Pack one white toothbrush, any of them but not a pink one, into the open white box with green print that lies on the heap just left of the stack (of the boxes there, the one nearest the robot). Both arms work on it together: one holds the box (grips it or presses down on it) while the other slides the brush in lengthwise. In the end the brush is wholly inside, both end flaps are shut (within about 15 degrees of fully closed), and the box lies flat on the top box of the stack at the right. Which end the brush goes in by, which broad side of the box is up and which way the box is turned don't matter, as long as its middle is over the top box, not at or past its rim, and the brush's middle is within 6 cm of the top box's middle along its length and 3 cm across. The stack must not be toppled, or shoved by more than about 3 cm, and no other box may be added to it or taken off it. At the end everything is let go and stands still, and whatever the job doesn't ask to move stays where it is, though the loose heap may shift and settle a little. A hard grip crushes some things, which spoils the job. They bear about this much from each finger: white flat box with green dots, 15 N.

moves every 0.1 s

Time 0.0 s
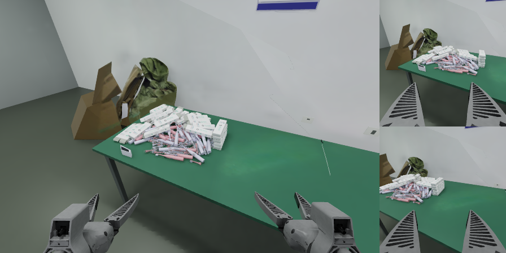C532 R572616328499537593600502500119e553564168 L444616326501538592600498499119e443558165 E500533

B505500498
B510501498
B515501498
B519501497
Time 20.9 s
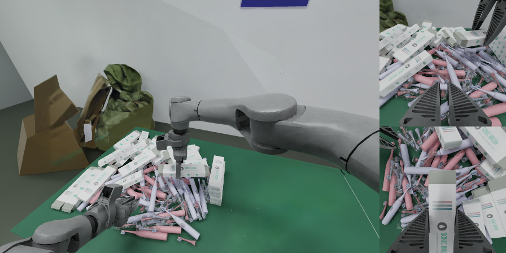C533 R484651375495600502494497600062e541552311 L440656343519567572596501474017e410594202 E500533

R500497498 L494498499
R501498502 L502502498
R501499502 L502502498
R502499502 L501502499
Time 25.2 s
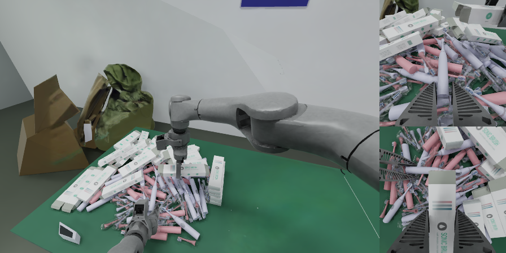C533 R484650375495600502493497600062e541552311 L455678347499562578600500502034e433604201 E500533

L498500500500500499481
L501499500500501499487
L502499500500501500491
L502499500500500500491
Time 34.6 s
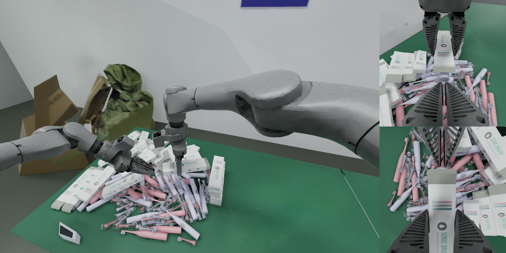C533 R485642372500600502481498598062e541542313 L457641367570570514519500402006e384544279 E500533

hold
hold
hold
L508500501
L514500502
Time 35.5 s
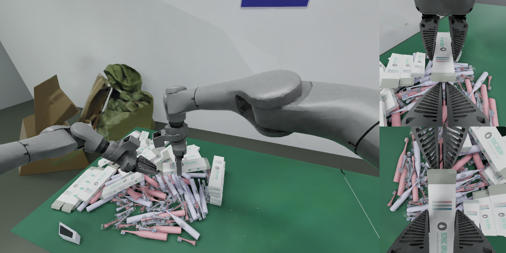C533 R485642372500600502481498598062e541542313 L463642368570570514520500402007e384545280 E500533

L507499502
L507499502
L506499502
L506499502
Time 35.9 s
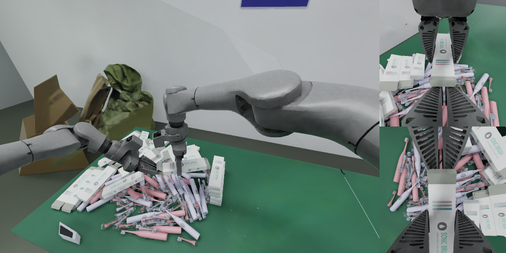C533 R485642372500600502481498598062e541542313 L465642368571570514520499402007e385546281 E500533

L506499502
L505499502
L502499502
hold
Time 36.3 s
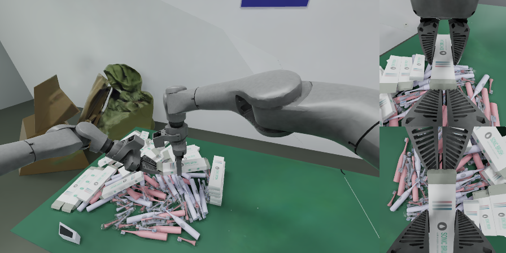C533 R485642372500600502481498598062e541542313 L466642369571570514520500402007e385545281 E500533

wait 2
L491492500500501500500
L482484498
L480477499500501499500
L484475499
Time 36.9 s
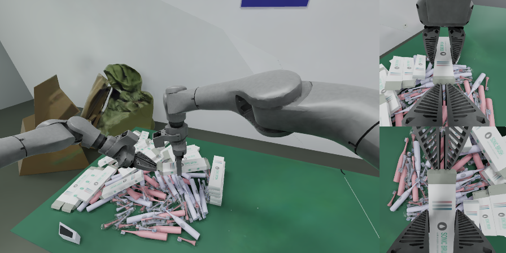C533 R485642372500600502481498598062e541542313 L461635368571569513518499402007e384543279 E500533

L497475501
L509476502
L519485502
L522495503
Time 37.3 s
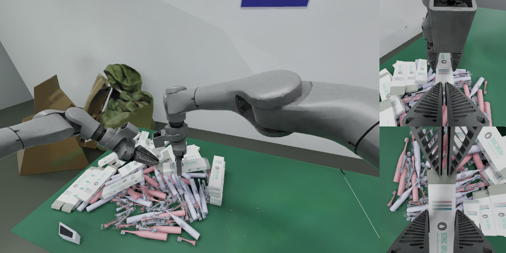C533 R485642372500600502481498598062e541542313 L464628369571569513519499402007e383541279 E500533

L525501504
L525502504
L510506501
L494509498
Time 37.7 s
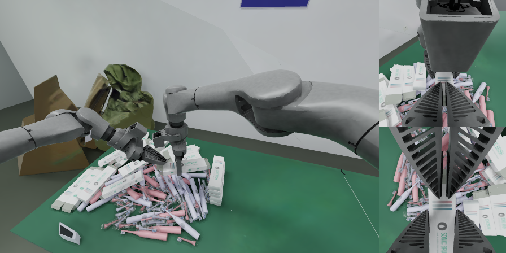C533 R485642372500600502481498598062e541542313 L470629371571569513518499402007e385543281 E500533

L486513497
L486516495
L488517495
L489519495
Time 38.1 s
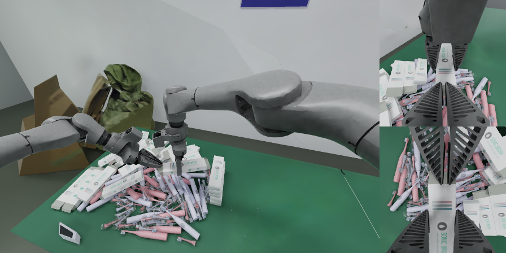C533 R485642372500600502481498598062e541542313 L465634370571569514519500402007e385544281 E500533

L493520495
L497519495
L499514496
L501512498
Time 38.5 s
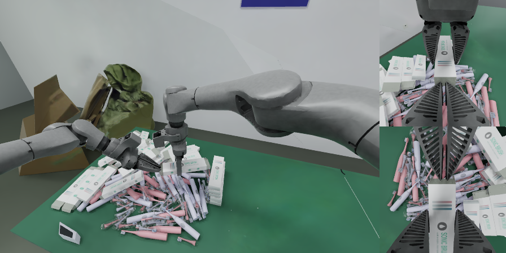C533 R485642372500600502481498598062e541542313 L464640370571569513518499402007e385546281 E500533

L502511499
L503510498
L502507498
L503506499
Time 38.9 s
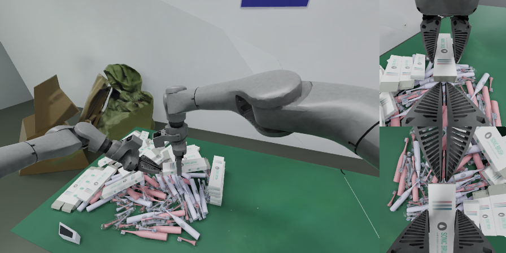C533 R485642372500600502481498598062e541542313 L465642370571569513518499402007e386548282 E500533

L504506500
L505506499
L506505499
L504503499
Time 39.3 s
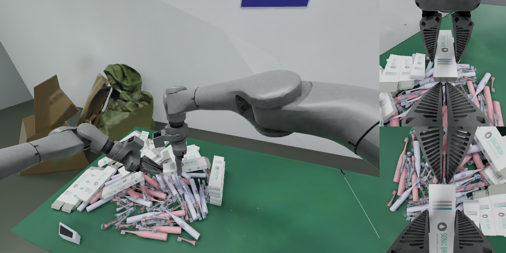C533 R485642372500600502481498598062e542542313 L466644370571569513519500402007e387549282 E500533

L503502498
L503501498
L503501498
L503501498
L503501498
L503501498
L503501498
R507500502500508501500 L498498495
R513501503500515501500 L494495491
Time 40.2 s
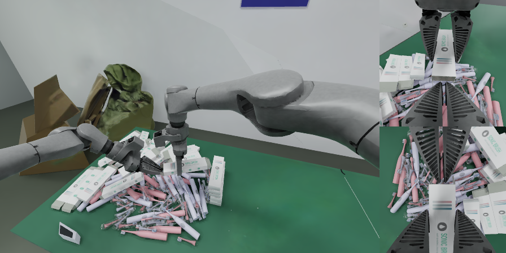C533 R486642373499600502488498599062e542542313 L465644369571569513519500402007e386548282 E500533

R519501505501519500500 L491493489
R518501503501519500500 L491494488
R519502502500519501500 L494494487
R519503502500519501500 L496493485
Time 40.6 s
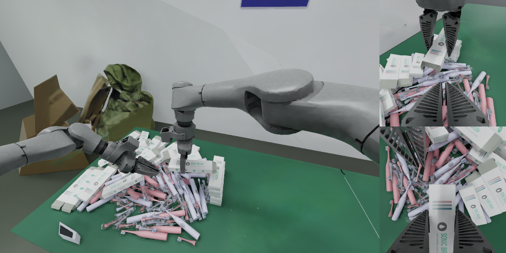C533 R492642375498600504515496599062e546542314 L462641365571569513518500402007e383546277 E500533

R520504502500520500500 L505493483500498498500
R519504501499519500500 L513494482501496498500
R520504502499519500500 L518498479500496498500
R520503502500520500500 L521498480500495498500
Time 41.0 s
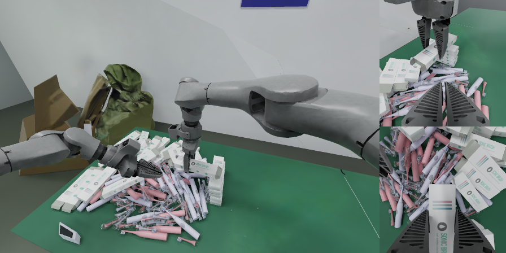C533 R499642377499600505541496591062e547544314 L468637359573566518524501403007e380542271 E500533

R520504501500520500500 L522498481500495498500
R522505500499519500500 L522499481500496498500
R522506499499519500500e509492503 L522499482500496498500
R522500507501519500500 L523498482500496497500
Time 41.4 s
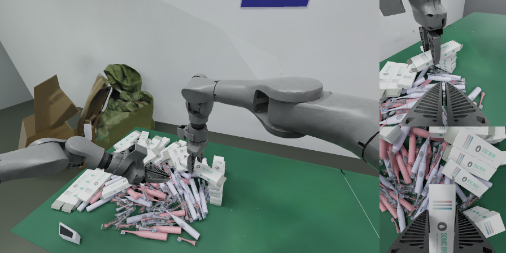C533 R505644376499600504564498577062e549545314 L477636353573564524530501405007e378540266 E500533

R521496511502519500500 L523498482500496497500
R523498509502519500500 L524499483500495498500
R522499507501519500500 L525499484500495498500e499504491
R523502505500519500500 L525499484500496497500e499507493
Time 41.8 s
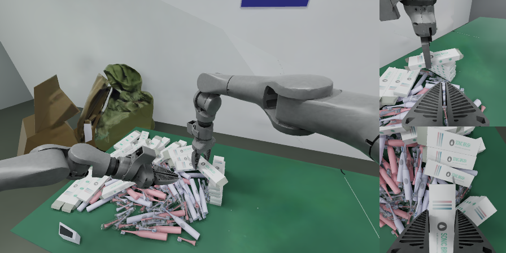C533 R512643379499600507582497557062e554545315 L487633350573560531537503407007e378540263 E500533

R521503503500519500500 L527510477498496497500
R521504503500519500500 L528505483499495497500
R521505504500519500500e529498501 L529502487500495497500
R519504504501519500500e532492501 L529503488500496497500
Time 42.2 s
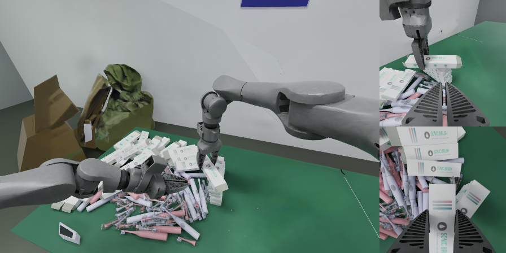C533 R520645379501600506595498533062e562547315 L497634345573557537544503410007e378544263 E500533

R519496511503519500500 L530503490500496496500
R520498508502518501500 L530503491500495496500
R521501506501518501500 L531504492500495496500e506532501
R520501505500519500500e521489498 L531504493500495496500e508536501
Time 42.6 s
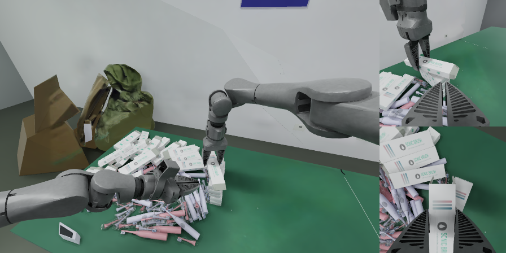C533 R527645381502600507600498506062e573545314 L508634345572553545551503414007e380553265 E500533

R519503504500519500500e519488498 L532510490498495497500
R515498510503519501500 L532507494499495497500
R513504506502514500500 L529503497501496496500
R510507502500508500500 L525503496501497497500
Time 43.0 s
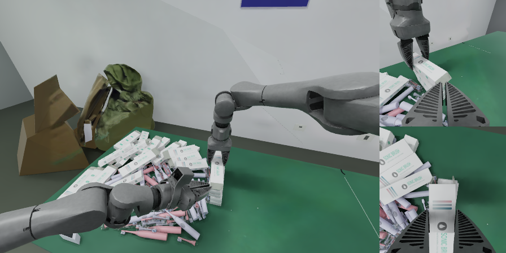C533 R532645384503600509599499484062e579543313 L519636343571550550557501418007e384566266 E500533

R505508499499504500500 L520504498500497498500
R504507499 L512503498
R502507499 L509503498499499499500
R501507498e501497500 L508504499500498499500e506514497
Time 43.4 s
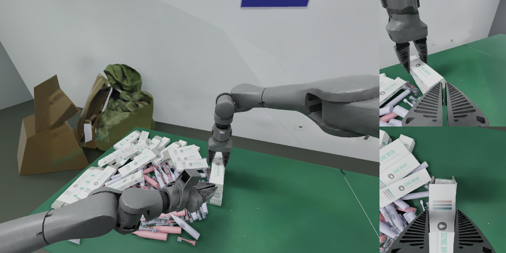C533 R534648383503600508598498482062e578544313 L524636344571548552559500420007e388571267 E500533

R501507498e502496500 L508504499e507515496
R498501502 L507504497499499499500
R498501502 L506504498
R499502501 L505503499500498500500
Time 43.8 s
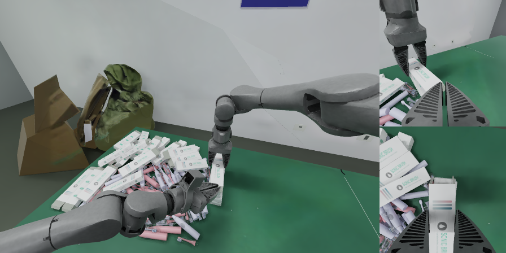C533 R533649383503600508598498482062e578543313 L527637344570547554561500421007e390576267 E500533

R500503500 L505504499
R500504500 L507503497500499499500
R501505499 L505502498
R501504499 L502502498
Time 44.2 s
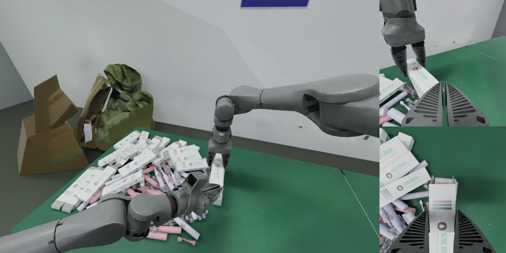C533 R533650384503600508598498482062e578544314 L529637343569547555562500422007e391578267 E500533

R501503499
R501502499
R501502499
R501502500
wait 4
L500508502
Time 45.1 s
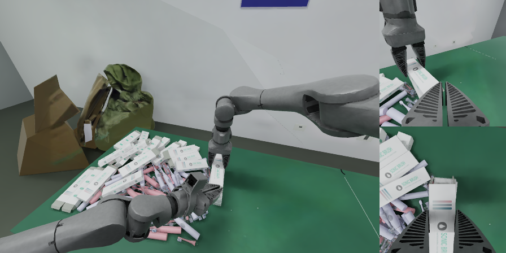C533 R533650384503600508598498481062e578544313 L529638343569547555562500422007e392578267 E500533

L500517504
L501520503
L501519503499499500500
L502511501
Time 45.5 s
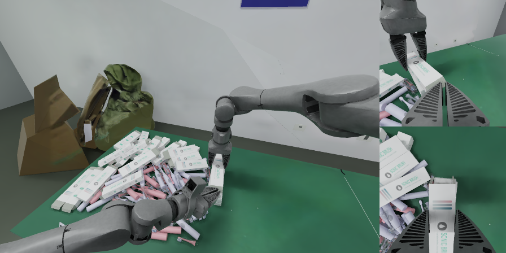C533 R533650384503600508598498482062e578544313 L528646345569547555563500422007e393581266 E500533

L502508502
L501510504
L501511502
L502506501
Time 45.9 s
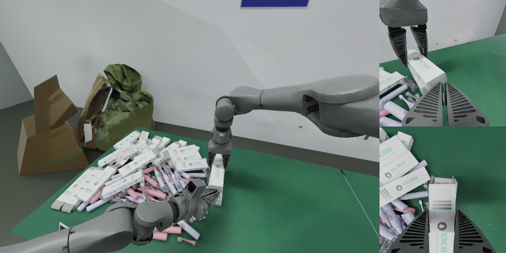C533 R533650384503600508598498482062e578544313 L528650347568547556563500423007e395582266 E500533

L502504502
L503503503
L503502503
L503501504
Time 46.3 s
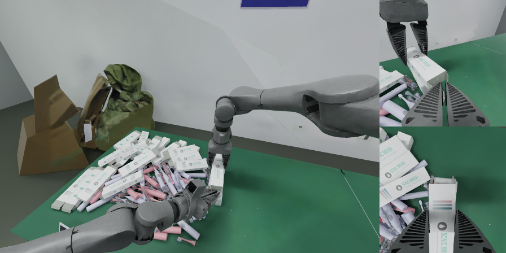C533 R533650384503600508598498482062e578544313 L528652348568548556564499423007e395583267 E500533

L503501505
L503500505
L503499504
L502498503
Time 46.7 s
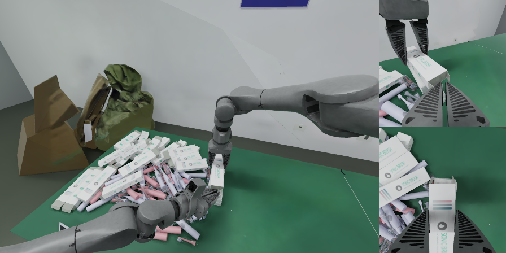C533 R534650384503600508598498482062e578544313 L529652349568548555563499423007e396584267 E500533

L501498502
L501498502
L501497502
L501497502
L501497502
L501498502
L501498502
R499500499500500501518 L500494496
R499500499500500501518 L499491490
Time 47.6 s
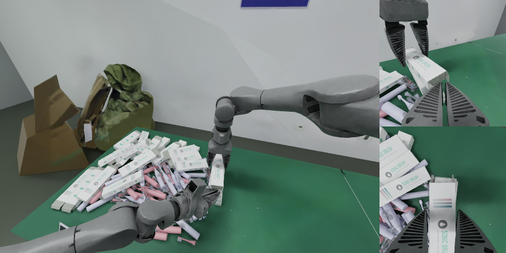C533 R533650383503600508598499482073e578544313 L529651348569547556563499422007e395583267 E500533

R501500501500501500511 L494488488
L490487490
R500490500 L485485495
R500480500 L481483498
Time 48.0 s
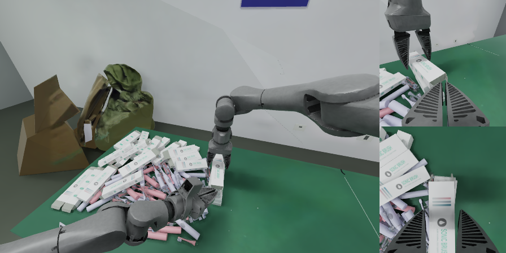C533 R533649383503600507598498481079e578543313 L524645345568547556563499423007e391578265 E500533

R500473503 L480482500
R499471503 L481481499
R499478502 L489488499
R500484503 L497496498
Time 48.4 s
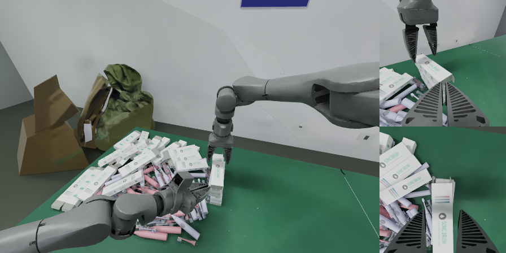C533 R533640383503600507598499481079e580538314 L518640346568547556564500423007e386571264 E500533

R501489502 L502498497
R501491501 L503498498
R501493501 L502498498
R501493502 L502498498
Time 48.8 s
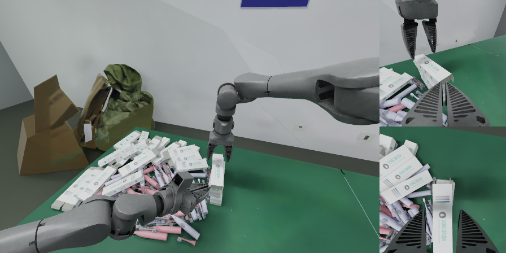C533 R533637383502600508598499482079e581536313 L518640346568547556563500423007e386571263 E500533

R501492501 L502498499
R501493501
R501495502
R501497501
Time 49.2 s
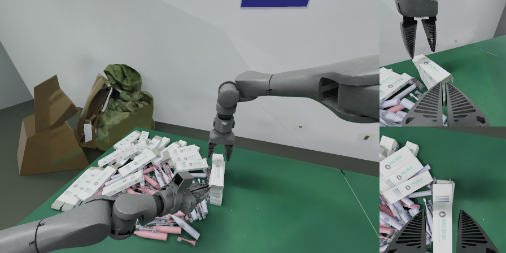C533 R533636383502600509598500482079e582535313 L518640345568547555563499422007e386571263 E500533

R500497501
R500498501
R501498501
hold
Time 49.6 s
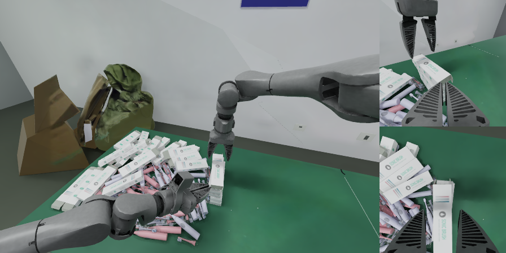C533 R533636383502600509598500482079e582535313 L518639345569547555563499422007e386571263 E500533

hold
hold
hold
hold
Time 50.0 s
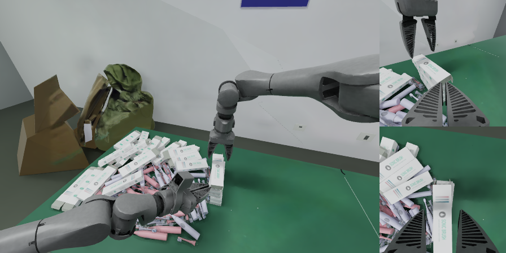C533 R533635383502600509598500482079e582535313 L518639345569547555563499422007e386571263 E500533

hold
hold
hold
hold
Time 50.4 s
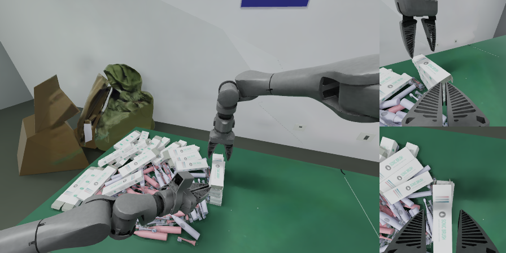C533 R533635383502600509598500482079e582535313 L518639345569547555563499422007e386571263 E500533

hold
hold
hold
hold
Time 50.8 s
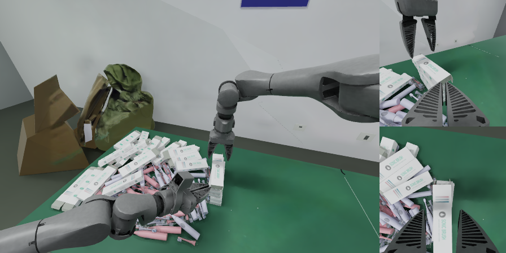C533 R533635383502600509598500482079e582535313 L518639345569547555563499422007e386571263 E500533

done
